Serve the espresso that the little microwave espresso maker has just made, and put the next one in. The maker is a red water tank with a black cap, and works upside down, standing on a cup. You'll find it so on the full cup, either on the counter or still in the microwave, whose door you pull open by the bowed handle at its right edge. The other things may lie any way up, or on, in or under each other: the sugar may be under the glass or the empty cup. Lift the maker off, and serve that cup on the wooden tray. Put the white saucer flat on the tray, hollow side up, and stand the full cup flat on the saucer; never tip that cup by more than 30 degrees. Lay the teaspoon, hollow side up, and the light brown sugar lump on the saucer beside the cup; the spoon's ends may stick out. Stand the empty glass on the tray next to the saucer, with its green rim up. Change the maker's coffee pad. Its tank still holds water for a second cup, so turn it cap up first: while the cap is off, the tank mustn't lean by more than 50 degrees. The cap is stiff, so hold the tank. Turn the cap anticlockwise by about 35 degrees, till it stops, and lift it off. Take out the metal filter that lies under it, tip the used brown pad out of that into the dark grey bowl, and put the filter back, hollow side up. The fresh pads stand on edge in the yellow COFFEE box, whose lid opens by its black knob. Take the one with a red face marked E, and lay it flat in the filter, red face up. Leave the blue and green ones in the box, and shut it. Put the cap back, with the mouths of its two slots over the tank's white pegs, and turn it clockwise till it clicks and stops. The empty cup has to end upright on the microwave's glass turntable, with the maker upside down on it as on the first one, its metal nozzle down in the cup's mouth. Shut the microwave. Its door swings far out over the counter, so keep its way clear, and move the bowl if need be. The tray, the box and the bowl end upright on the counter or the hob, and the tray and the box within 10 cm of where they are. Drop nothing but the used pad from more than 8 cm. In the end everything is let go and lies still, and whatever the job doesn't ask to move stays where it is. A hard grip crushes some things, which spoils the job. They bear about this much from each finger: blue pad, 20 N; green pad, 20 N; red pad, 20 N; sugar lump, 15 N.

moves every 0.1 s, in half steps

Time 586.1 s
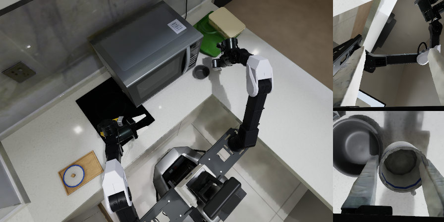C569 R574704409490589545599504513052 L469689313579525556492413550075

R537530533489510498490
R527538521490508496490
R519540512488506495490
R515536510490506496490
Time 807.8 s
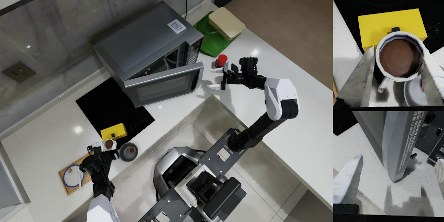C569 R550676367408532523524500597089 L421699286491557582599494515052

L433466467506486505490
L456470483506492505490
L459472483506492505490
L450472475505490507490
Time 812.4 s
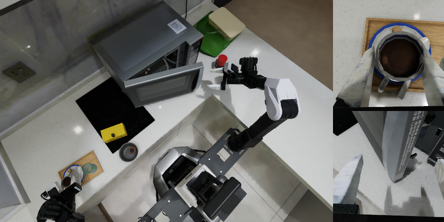C569 R550676367408532523524500597089 L371711244453559566581500558052

L485518526
L490522515
L492524512
L494520510
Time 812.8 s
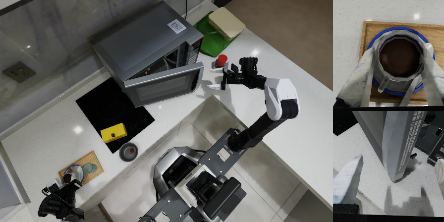C569 R550676367408532523524500597089 L369714246454559566581499558052

L496514507
L499512504
L499512504
L500518503
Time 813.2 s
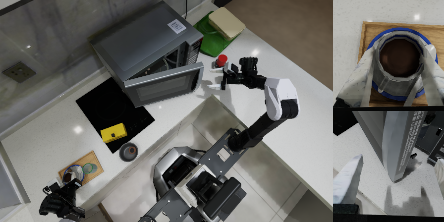C569 R550676367408532523524500597089 L369716247453559566581500558052

L501520501
L503514500
L501508501
L503506500
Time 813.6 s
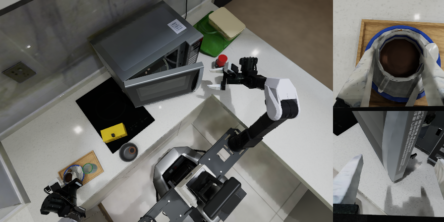C569 R550676367408532523524500597089 L369717247453559566581500558052

L503506500
L503506500
L501506501
L501504501
L501504501
L501504501
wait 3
L503502500500500500518
L503502500500500500518
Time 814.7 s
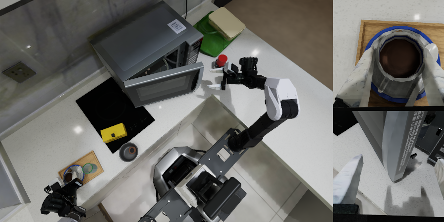C569 R550676367408532523524500597089 L369718248453559566582500558060

L500502500500500500516
hold
hold
L499496499
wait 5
R482506503 L508482488
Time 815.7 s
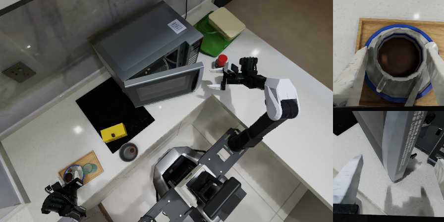C569 R549676368408532523524500597089 L369718247454559566582500558069

R465510504 L517466475
R445520499 L525448463503500503500
R436524500499500499500 L530442457506500505500
R438526498 L531448458507500504500
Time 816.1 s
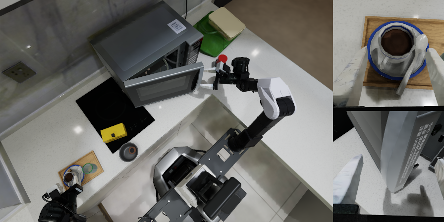C569 R540679369408531525526499597089 L374709241453557567582499558069

R448518489 L534454455509498505500
R456512483 L538456451509498508500
R463506481 L539460449509500508500
R478500473501500499500 L539460449509500508500
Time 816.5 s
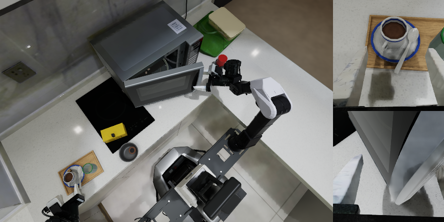C569 R532681367409532525526500597089 L381700232450550571581500558069

R492498466 L542462446510498506500
R496496459497500497500 L542464449510496506500
R500486460 L542464449510496509500
R503482460501500496500 L544464448510498509500
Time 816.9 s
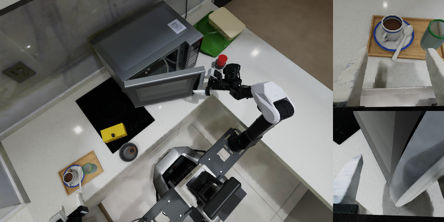C569 R532681361410535525527502596089 L389693223447542573581499559069

R506482460501502496500 L544466448510498509500
R505474449501504496500 L525480466506498505500
R506472439501504496500 L509494487
R504464426502504494500
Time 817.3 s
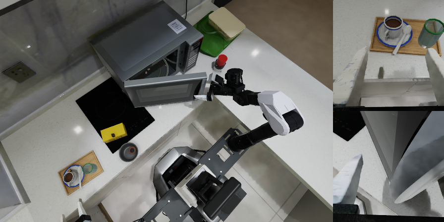C569 R533679352413540528531502595089 L393689217444538574580500560069

R502460422502506494500
R501456418502504494500
R499464443
R495466442504500498500
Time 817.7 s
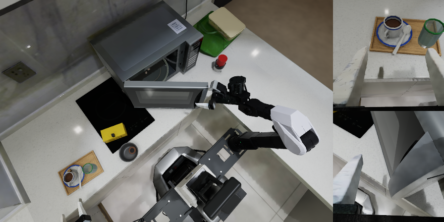C569 R534674340416545531535502594090 L393689217444538574580500560069

R495468437502506494500
R491464420501502493500
R491462438
R486468440504498501500
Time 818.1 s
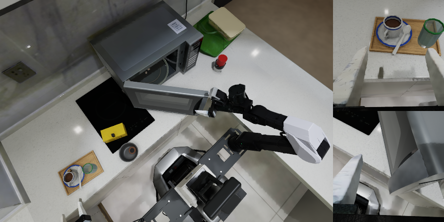C569 R533670330420550534540501592090 L393689217444538574580500560069

R487480433500506494500
R483484429
R477484424500494497500
R477490429498502496500
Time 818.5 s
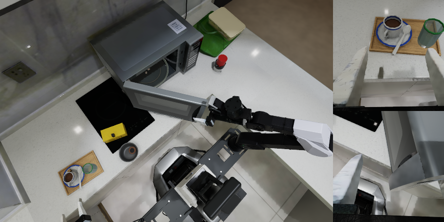C569 R530669319425554539546501589090 L393689217444538574580500560069

R478494435498496496500
R477494442498494496500
R482498457
R482502460498498496500
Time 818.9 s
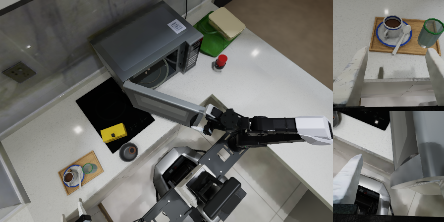C569 R527667309426555538547501588090 L393689217444538574580500560069

R485502468
R488502474498498496500
R490502481
R492500482500500497500
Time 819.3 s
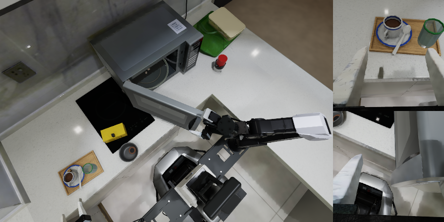C569 R525667305427557538547502588090 L393689217444538574580500560069

R492500482
R492500482500500497500
R492502485
R494502492
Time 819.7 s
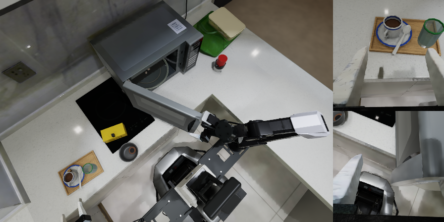C569 R524667303428558538548501588090 L393689217444538574580500560069

R498502496
R499500499
hold
R524498497
R549498496499500499500
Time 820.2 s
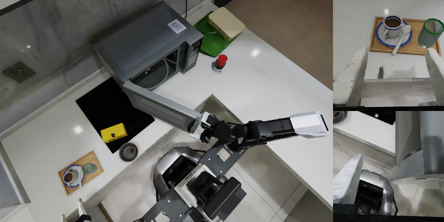C569 R526668302429560538548501588090 L393689217444538574580500560069

R570498508
R574492522
R560492523
R546490541500504506500
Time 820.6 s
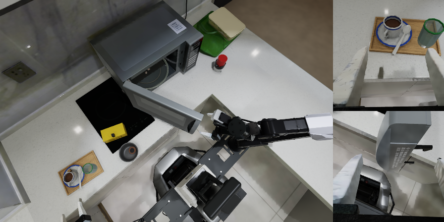C569 R537668305429561536545500589090 L393689217444538574580500560069

R540494557
R540494573500510503500
R540494573500512503500
R540502575502518504500
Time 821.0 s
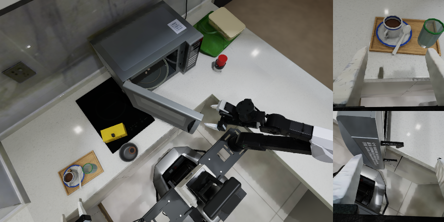C569 R543668316428560535544500590090 L393689217444538574580500560069

R542512580503524505500
R535516563503520503500
R534522562501520501500
R531528565503518503500
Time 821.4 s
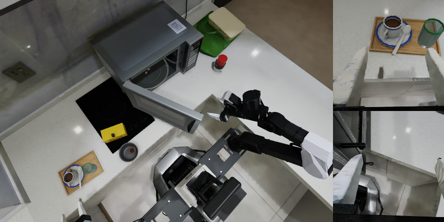C569 R549670328430556545553499585090 L393689217444538574580500560069

R534538570501520501500
R526530547499516499500
R526532547499514499495
R526534555501512501495
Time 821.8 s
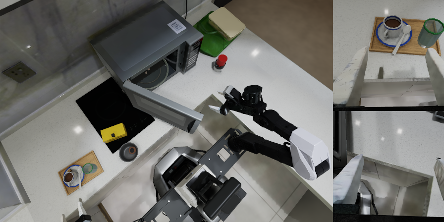C569 R553674338433554552560497580087 L393689217444538574580500560069

R534544565499516501500
R525534544496512499500
R527536542496510499500
R529536552500510503500
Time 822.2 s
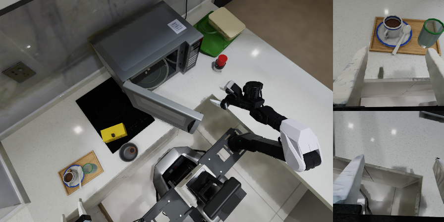C569 R558680347436552557565497576085 L393689217445538574580500560069

R536546562499514501500
R525538541496510499500
R524538540494510500490
R527540551499508501490
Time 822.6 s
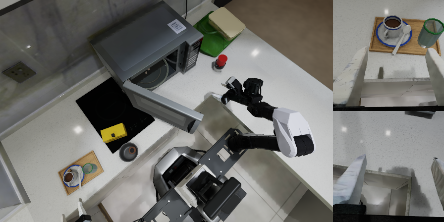C569 R562685357439551561570496572079 L393689217445538574580500560069

R535546560497510503495
R527542539495510503500
R528542538496508502500
R528542546499508501500
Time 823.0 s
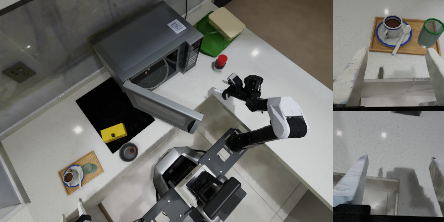C569 R567691366442549565573497568076 L393689217445538574580500560069

R536546559500512503500
R524542537495508503500
R525544535495508503500
R528542546499508504500
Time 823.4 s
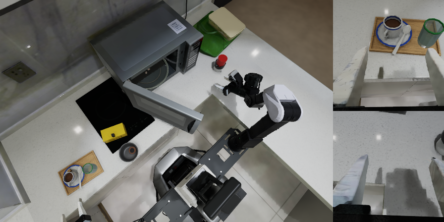C569 R572696375444547569577497564076 L393689217445538574580500560069

R536548556500510506500
R526542537497508503500
R525542538497508503500
R529542549500508503500
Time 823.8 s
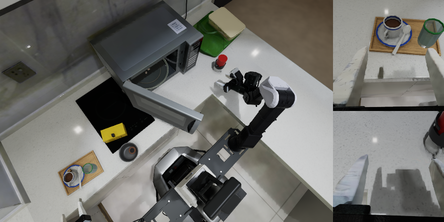C569 R577702384447544572580497560076 L393689217445538574580500560069

R535542560504510504500
R524542537499508504500
R521542537499506504500
R524542548502508504500
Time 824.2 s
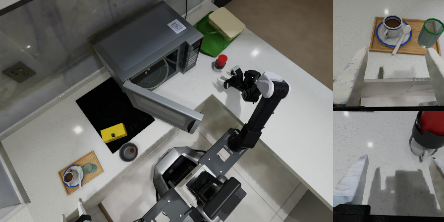C569 R582708393450540576583498556076 L393689217445538574580500560069

R528544556503510505500
R521542537499508504500
R512538532500506503500
R505528534503506503500
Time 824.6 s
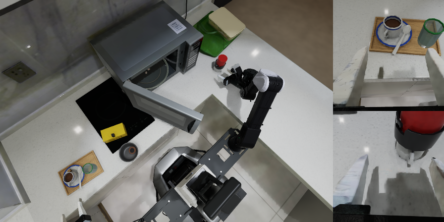C569 R585713402452537580585499552076 L393689217445538574580500560069

R502526531503506503500
R500524524
R498520520500502503500
R498514517
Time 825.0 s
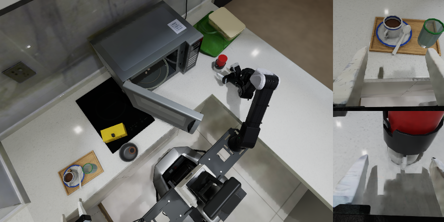C569 R586717407454535581587500550076 L393689217445538574580500560069

R498512514501502501500
R498510514
R498510514501502501500
R499510513
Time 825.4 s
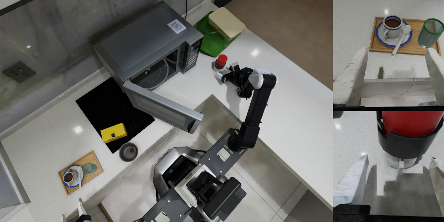C569 R585718409454534582587500549076 L393689217445538574580500560069

R499508507
R499504504
hold
hold
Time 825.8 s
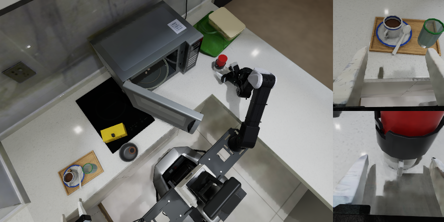C569 R585719410454534582587500549076 L393689217445538574580500560069

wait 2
R495504512500502500500
R490510520
R490510515
R491514510
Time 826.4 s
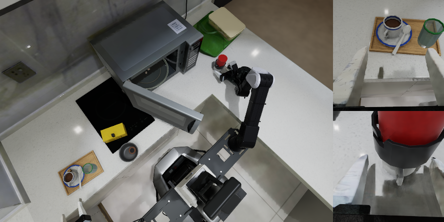C569 R584720413455533583588500548076 L393689217445538574580500560069

R491512513
R491512513
R492510512
R494510510
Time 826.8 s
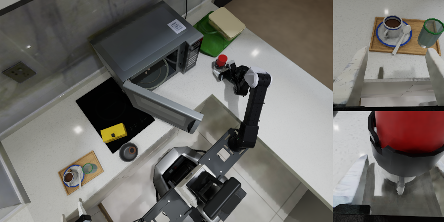C569 R583721416455533583588500548076 L393689217445538574580500560069

R492510512
R492510512
R495508509
R497506503500500500460
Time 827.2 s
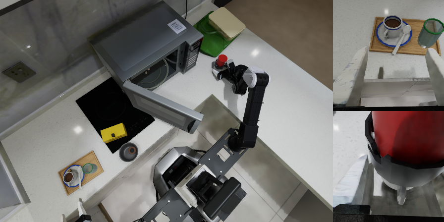C569 R581723418455533583588500548069 L393689217445538574580500560069

R500504500500500500460
R500502500500500500460
R500502500500500500460
R500502500500500500460
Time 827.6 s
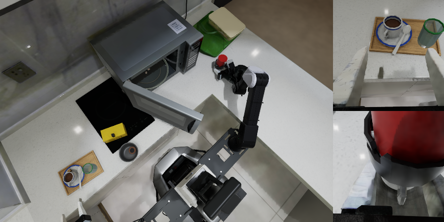C569 R581723418455533583588500548052 L393689217445538574580500560069

R500500500500500500460
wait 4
R497476497
R493452493
R466440475500494500490
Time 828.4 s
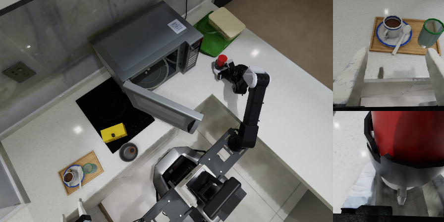C569 R580722416455537581588502548052 L393689217445538574580500560069

R441424464506490500490
R431426463508488499490
R432436462508488499490
R447450469508492499490
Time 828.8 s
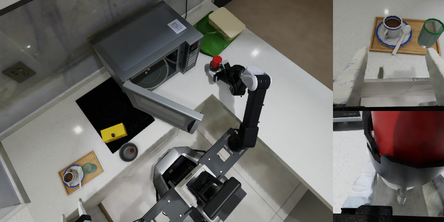C569 R569715408450538578585502553052 L393689217445538574580500560069

R447454469508492499490
R441454467508492499490
R444456469507492501490
R441454467507492501490
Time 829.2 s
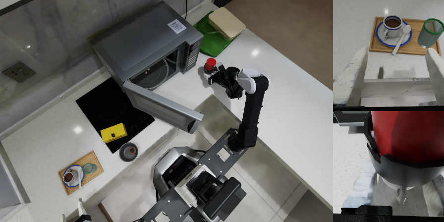C569 R559712401447540575583502556052 L393689217445538574580500560069

R441456464507492501490
R444458467509490502490
R444460467509492502490
R441460464509492502490
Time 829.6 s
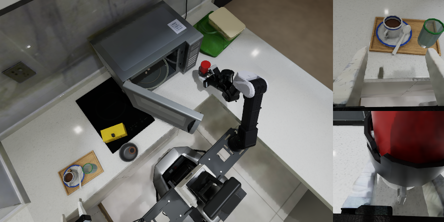C569 R549709394445540573580502560052 L393689217445538574580500560069

R443462465509490502490
R441460467509490502490
R440460463507492504490
R443462465507492504490
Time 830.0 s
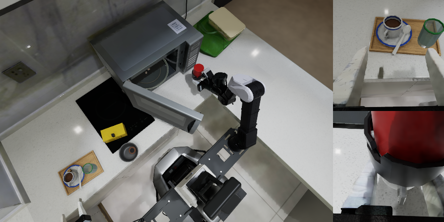C569 R538707386441540570577501564052 L393689217445538574580500560069

R442462462507490504490
R439464460507492504490
R444464464507492504490
R441464461506490505490
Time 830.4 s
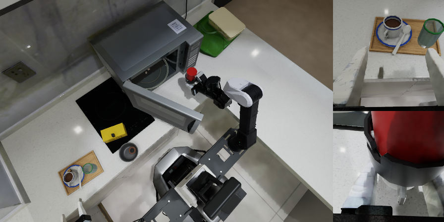C569 R528704379438540568574501567052 L393689217445538574580500560069

R438464461506492505490
R443462465507490504490
R438462464507490507490
R437460466507492507490
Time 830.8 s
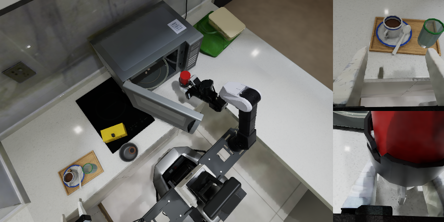C569 R518702372435540565571501570052 L393689217445538574580500560069

R440462465507490507490
R437462468507492507490
R433462470507492507490
R436462470506490508490
